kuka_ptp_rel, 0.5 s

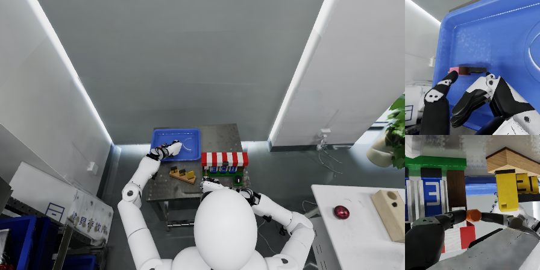R joints -48 -35 54 -115 111 -23 -3, 445 28 104, 83 31 -45, -31 95 8, 14, tips -5 118 209, -5 150 202, -15 117 145, -33 120 143, -51 125 142. L joints -87 30 -90 -46 -104 -22 24, 703 251 64, 51 46 -72, 9 -87 -49, 44, tips 86 93 178, 88 166 183, 74 120 126, 90 121 117, 107 125 111. Camera -59 52 1117, 62 -1 -78, -1 -100 0

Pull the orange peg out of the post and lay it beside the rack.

R: PTP_REL {A1 1.91, A2 6.75, A3 3.17, A4 4.29, A5 -1.07, A6 -0.79, A7 3.78}
R: GRIP(0.0)
L: PTP_REL {A1 1.96, A2 14.11, A3 10.21, A4 -37.55, A5 16.03, A6 -0.84, A7 -23.19}
L: GRIP(50.6)
